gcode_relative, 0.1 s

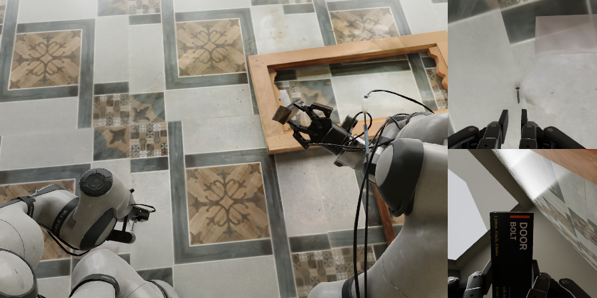R 544 -118 200, 53 85 2, -56 37 -74, 49. L 239 334 50, 0 -1 -100, 11 99 0, 20. Camera -2 57 1192, 39 1 -92, 6 -100 1

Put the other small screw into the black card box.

T2 G91 G1 X-0.8 Y0.9 Z-4.9 A-0.1 B0.0 C0.5 S20.3
